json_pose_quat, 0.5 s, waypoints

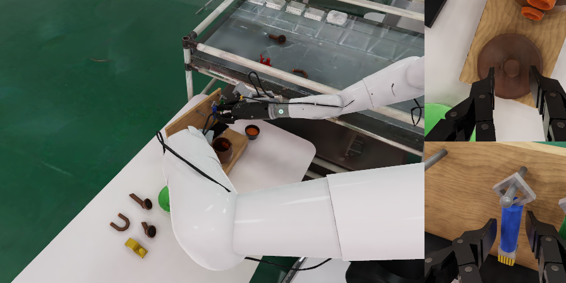R 623 -89 132, 86 31 -41, 33 -94 -1, 28. L 481 128 106, 22 -36 -91, -86 -52 0, 30. Camera 135 486 928, 40 -46 -79, -75 -66 0
{"right": {"position": [0.623, -0.089, 0.132], "rotation": [0.094, -0.828, -0.140, -0.535], "gripper": 0.028}, "left": {"position": [0.481, 0.128, 0.106], "rotation": [0.106, 0.850, -0.480, 0.187], "gripper": 0.030}}

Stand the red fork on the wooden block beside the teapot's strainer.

{"right": {"rotation": [0.094, -0.828, -0.141, -0.535], "gripper": 0.029}, "left": {"position": [0.485, 0.122, 0.092], "rotation": [0.106, 0.850, -0.481, 0.188]}}
